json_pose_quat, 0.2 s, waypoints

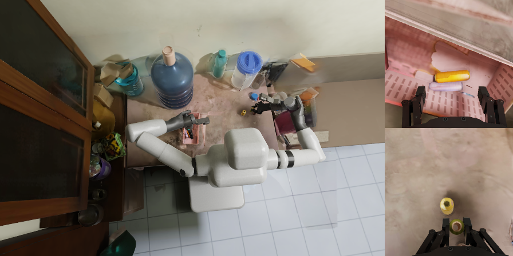R 398 -249 119, 24 65 -72, 94 -35 1, 18. L 275 199 70, 1 -3 -100, -97 -25 -1, 70. Camera -104 215 1419, 29 -3 -96, -8 -100 0
{"right": {"position": [0.398, -0.249, 0.119], "rotation": [0.210, -0.761, -0.532, -0.307], "gripper": 0.018}, "left": {"position": [0.275, 0.199, 0.070], "rotation": [0.007, 0.791, -0.611, 0.014], "gripper": 0.070}}

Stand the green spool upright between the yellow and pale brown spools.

{"right": {"position": [0.398, -0.249, 0.105], "rotation": [0.209, -0.761, -0.532, -0.306], "gripper": 0.005}, "left": {"position": [0.273, 0.199, 0.060], "rotation": [0.011, 0.796, -0.604, 0.016], "gripper": 0.071}}
